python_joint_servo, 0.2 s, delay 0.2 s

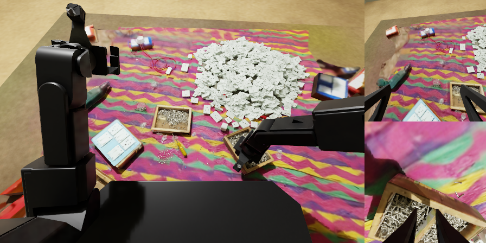R joints -52 31 113 -72 14 42 9, 433 -229 68, -1 0 -100, 64 77 0, 25. L joints 17 -11 1 112 4 -1 -73, 604 266 446, 83 9 -55, 1 -99 -15, 99. Torso joints 329. Base. Camera 219 24 751, 49 1 -87, 0 -100 -1
right.servo_j([-0.904, 0.548, 1.975, -1.259, 0.246, 0.729, 0.154])
right.gripper.move(0.025)
left.servo_j([0.301, -0.196, 0.017, 1.962, 0.066, -0.024, -1.278])
left.gripper.move(0.099)
torso.move(0.329)
base.move(0.000, 0.000, 0.000)

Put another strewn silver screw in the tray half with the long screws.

right.servo_j([-0.921, 0.414, 1.975, -1.206, 0.246, 0.787, 0.152])
base.move(0.000, 0.000, -0.001)
